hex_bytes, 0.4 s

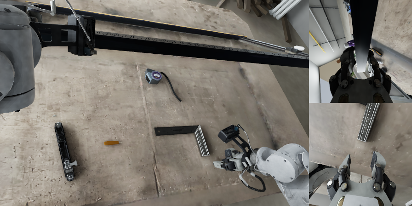R 491 655 250, -19 94 29, 86 1 52, 62. L -144 357 352, -15 60 79, 14 80 -58, 33. Camera 731, 28 79 54, 94 -33 0

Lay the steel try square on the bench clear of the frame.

A048668F775C8029C67BB800800800800800800FFF
